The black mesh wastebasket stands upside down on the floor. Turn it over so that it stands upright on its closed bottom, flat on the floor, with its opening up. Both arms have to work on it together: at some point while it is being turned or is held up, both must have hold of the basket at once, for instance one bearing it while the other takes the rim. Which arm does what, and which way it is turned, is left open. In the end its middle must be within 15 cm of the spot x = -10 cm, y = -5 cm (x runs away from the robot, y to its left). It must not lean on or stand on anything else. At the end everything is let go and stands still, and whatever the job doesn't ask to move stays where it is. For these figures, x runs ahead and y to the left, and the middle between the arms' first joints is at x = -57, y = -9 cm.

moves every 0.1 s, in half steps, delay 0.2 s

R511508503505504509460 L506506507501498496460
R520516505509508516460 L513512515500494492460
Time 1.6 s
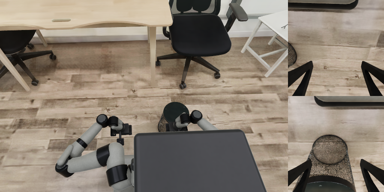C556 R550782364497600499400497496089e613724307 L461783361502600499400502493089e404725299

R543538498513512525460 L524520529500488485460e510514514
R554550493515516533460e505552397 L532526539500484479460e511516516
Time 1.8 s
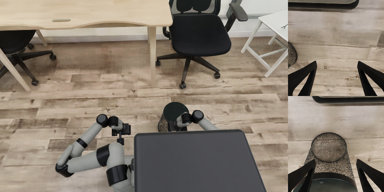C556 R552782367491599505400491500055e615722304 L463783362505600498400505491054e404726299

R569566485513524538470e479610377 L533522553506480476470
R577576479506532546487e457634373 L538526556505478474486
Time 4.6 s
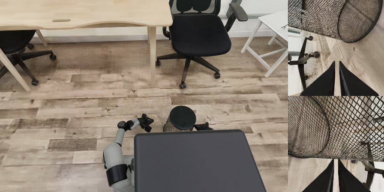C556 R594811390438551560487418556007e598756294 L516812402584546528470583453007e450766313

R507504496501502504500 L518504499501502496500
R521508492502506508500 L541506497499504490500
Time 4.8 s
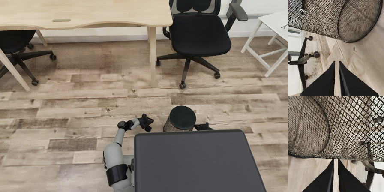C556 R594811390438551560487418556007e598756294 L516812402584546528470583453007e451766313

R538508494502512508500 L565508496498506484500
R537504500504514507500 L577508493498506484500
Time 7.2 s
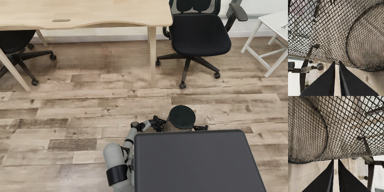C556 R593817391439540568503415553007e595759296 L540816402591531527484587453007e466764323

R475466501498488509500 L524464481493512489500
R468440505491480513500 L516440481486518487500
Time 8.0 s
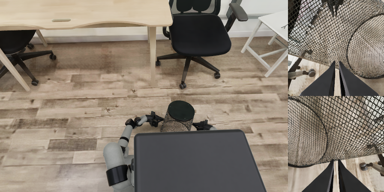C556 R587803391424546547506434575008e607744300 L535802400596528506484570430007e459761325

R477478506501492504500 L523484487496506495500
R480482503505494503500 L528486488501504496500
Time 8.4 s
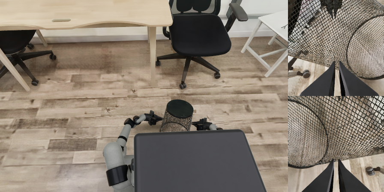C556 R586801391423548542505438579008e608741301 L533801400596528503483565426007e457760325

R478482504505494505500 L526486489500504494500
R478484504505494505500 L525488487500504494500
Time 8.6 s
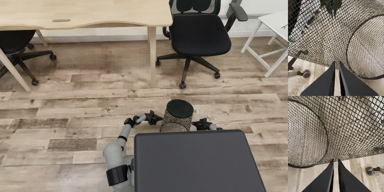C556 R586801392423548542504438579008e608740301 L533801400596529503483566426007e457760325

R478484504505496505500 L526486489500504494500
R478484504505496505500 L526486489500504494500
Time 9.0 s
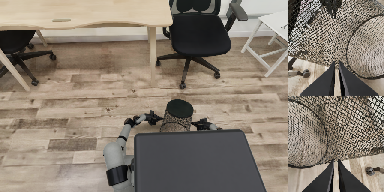C556 R586801391423547542505438578008e608740302 L533801400596529503483565426007e457760325

R462470504483490513500 L511472487477508492500
R449460504469486517500 L496468485464510489500
R442454508462486521500 L489460484455512488500
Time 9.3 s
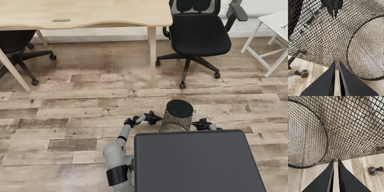C556 R584801391421548537506445584008e609738303 L532801399596528500483558420007e455760325

R436454507460486521500 L483464484453510486500
R433456506461488523500 L481470483453510486500
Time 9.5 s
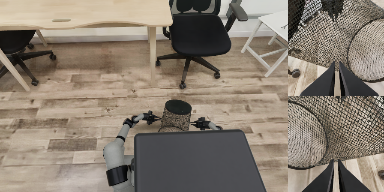C556 R582800391418549530507456590008e610736305 L529799399597525495483548414007e453759325

R430462501459488526500 L478476479451508487500
R429466499457490526500 L477478477451506487500
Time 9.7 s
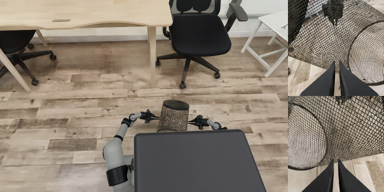C556 R576797390413547517506476597008e610733307 L524796398598518488483529406007e450758325

R425468500458492528500 L473482478451504487500
R423468500458494528500 L471488477451504487500
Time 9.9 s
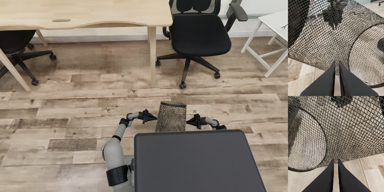C556 R572796389410543508506494600008e609732309 L520794397598512485483512402007e447757324

R423470500458496528500 L471492477451502487500
R423472499459496530500 L471490477450502485500e471488492
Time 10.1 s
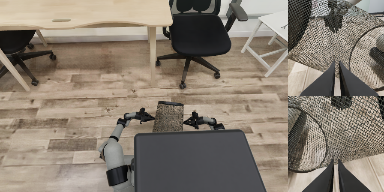C556 R568796389408538503506507600008e609732310 L516793396598507484484499401007e444756323

R423476500459498530500 L471494477448500483500e471486492
R424478502457502531500 L469500477446498486500
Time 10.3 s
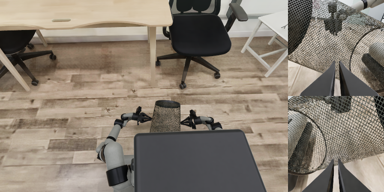C556 R563795388405531497505525597008e608733312 L511793395599500484485482403007e441756322

R426482502456504529500 L472498483450496485500
R428484501456504527500 L475496486450496485500
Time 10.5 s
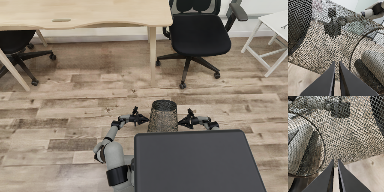C556 R556795387402520494504544590008e606734314 L504794393599492489486460410007e437754321

R431486505456506527500 L478498487450496485500
R430486509456508527500 L478500489451494487500
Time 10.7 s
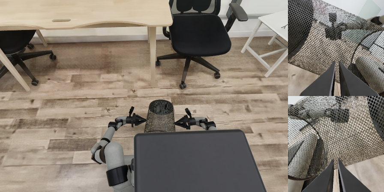C556 R552795387401514494503556583008e604735315 L500794393599488493487449415007e435753320

R430488511455508525500 L479504491451492487500
R433490512454508523500 L479508493449490489500
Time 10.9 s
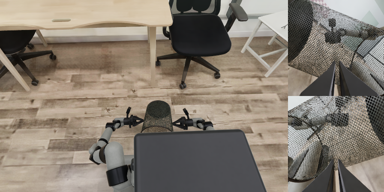C556 R547796387400504496501572569008e602738317 L494794393598482500488432428007e432752318

R435490514454510521500 L482510497447488490500
R435492512453510519500 L482512497448488492500
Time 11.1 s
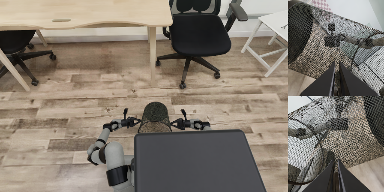C556 R542797387400498500499583555008e600739318 L490795393598480508489420441007e430751317

R438496509453510517500 L486512495450490493500
R441498510452510515500 L488512495450490493500
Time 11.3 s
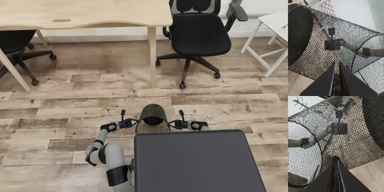C556 R538798388400495506498592540008e598741319 L486797394596481518491410457007e428750316

R442498510452510515500 L490516494449490495500
R442500510452510513500 L492520494447490496500
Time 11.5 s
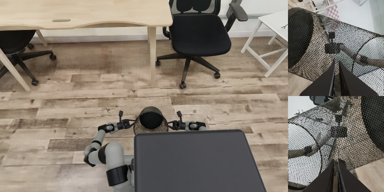C556 R535800389401494512497597523008e596743320 L482798394595484526492404472007e426749315

R444502507452510513500 L493524491448492498500
R447504504451508511500 L498522492448492498500
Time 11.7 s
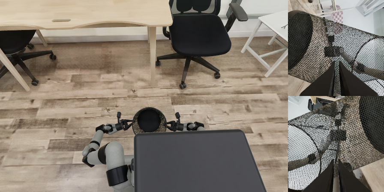C556 R532802389402494517496599510008e595744321 L479800394594489532493401486007e425748315

R449512504451508511500 L503526495448492500500
R451518503449508510500 L505530495448494500500
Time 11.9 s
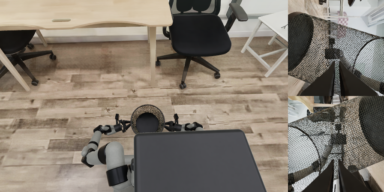C556 R529804390403496522494600492008e592746322 L476803394592496538494400504007e424747315

R455522502457510508500 L512534492456494500500
R464524504468510505500 L522534496466494499500
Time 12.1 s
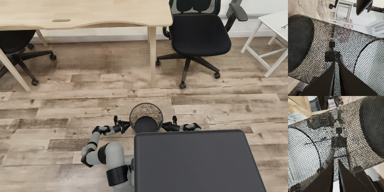C556 R527808390404500527493596474008e590747323 L473807394590506543496403522007e424747315

R472522504480510503500 L530534496477496498500
R473522501487508504500 L532534495485496500500
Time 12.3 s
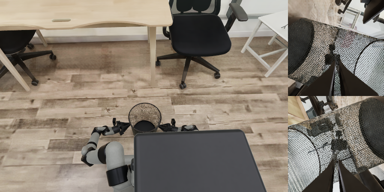C556 R524813390405505532491590458008e587749324 L471812394588516546496408539007e425747316

R477516498491506505500 L535524492491498498500
R478512494493502504500 L534518488493502498500
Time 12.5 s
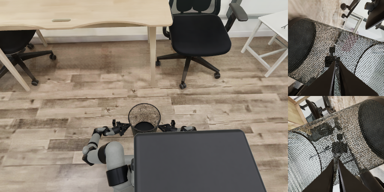C556 R524816391407507535490589455008e586750324 L471816395586520548497410543007e425747317

R478510489 L536516482493506498500
R480508489 L536514482495506497500
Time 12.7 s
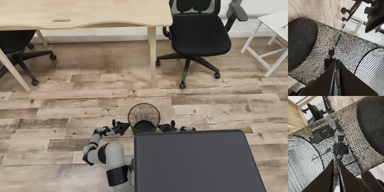C556 R524816392407507537488588454009e585750324 L470816396584520550496410543007e426747317

R480508489 L536514480495508497500
R480508489 L538514479495508497500
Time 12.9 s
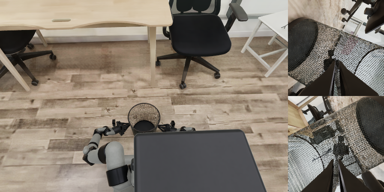C556 R524816392407507537488588453009e585751324 L470816397584520550495410543007e426747317

R480506487 L537514477495508497500
R480506487 L537514477495508497500
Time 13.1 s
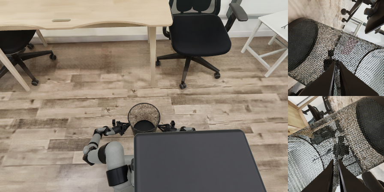C556 R524816392408507537487587453009e585751324 L470816397584520550495410543007e426747317

R480506487 L537514477495508497500
R480506487 L537514477495508497500
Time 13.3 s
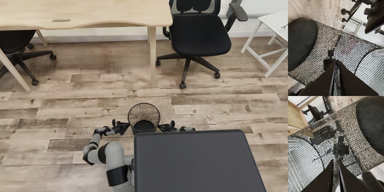C556 R524816392408507538487587453009e585751324 L470816397584520550495410543007e426747317

R497512488497498497500 L518518483496506499500
R512518490496500495500 L500522485495502504500
R526512489499500496500 L488516487
R540502489500498500500 L470508490498502501500
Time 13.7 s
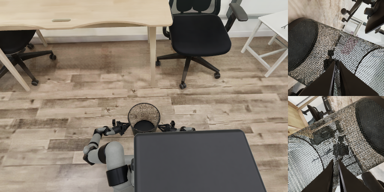C556 R524817392408508537488587453009e585751324 L471816397584520550496410543007e426747317

R559480494501496504540 L448488494500504500540
R574468498503498503540 L439466504502502499540
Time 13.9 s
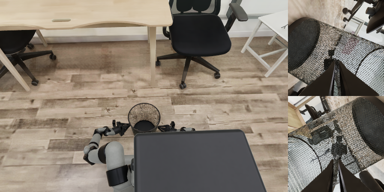C556 R525818390407508535490587452009e585751324 L469818394585521548497411545007e427747318

R565458503505498503540 L447456511502502499540
R552458502502498501540 L450462506501500502540
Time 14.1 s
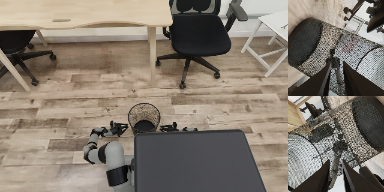C556 R531815389406506534489587452042e587750323 L464815395586520547496410544041e426746319

R528470503502498501536 L472482497499500502537
R514482506502502501520 L486496495498500501520
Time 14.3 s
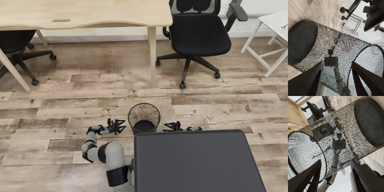C556 R535813388406506533489587453062e589748323 L460811396586519547497410543061e425744320

R507490504501502502506 L500504494498502501506
R507494504 L503502497
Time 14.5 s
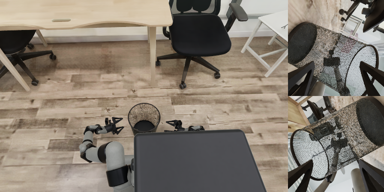C556 R537811389406506533489588454089e590747323 L457810396586520547497410544088e424742320

R509496504
R507496502 L498502499
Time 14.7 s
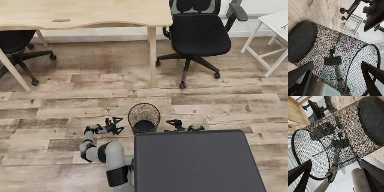C556 R537810389406505533489588454089e591747323 L458810395586520547497410544088e424742320

R507496502
R506498500
hold
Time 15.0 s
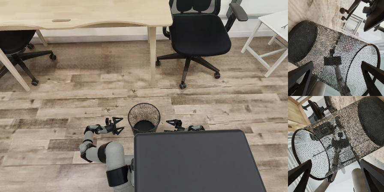C556 R537810389406505533489588454089e591747323 L458810395586520547497410544088e424742320

hold
hold
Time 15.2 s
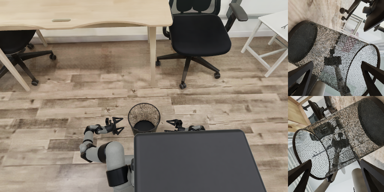C556 R538810389406505533489588454089e591746323 L458810395586520547497410544088e424742320

hold
hold
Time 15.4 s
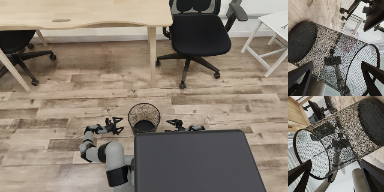C556 R538810389406505533489588454089e591746323 L458810395586520547497410544088e424742320

hold
hold
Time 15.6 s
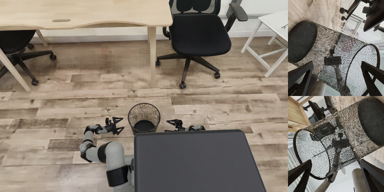C556 R538810389406505533489588454089e591746323 L458810396586520547497410544088e424742320

hold
hold
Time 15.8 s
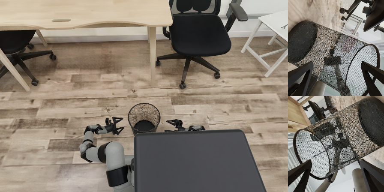C556 R538810389406505533488588454089e591746323 L458810395586520547497410544088e424742320

hold
hold
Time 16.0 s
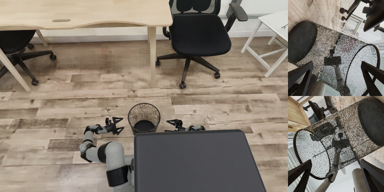C556 R538810389406505533488588454089e591746323 L458810395586520547497410544088e424742320

hold
hold
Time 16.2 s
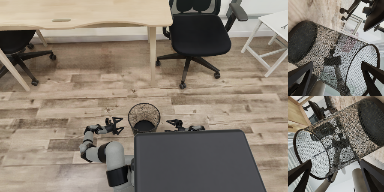C556 R538810389406505533488588454089e591746323 L458810395586520547497410544088e424742320

hold
hold
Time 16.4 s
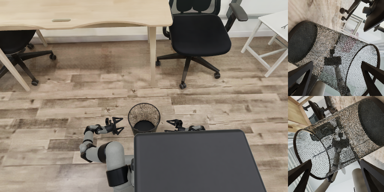C556 R538810389406505533488588454089e591746323 L458810395586520547497410544088e424742320

done
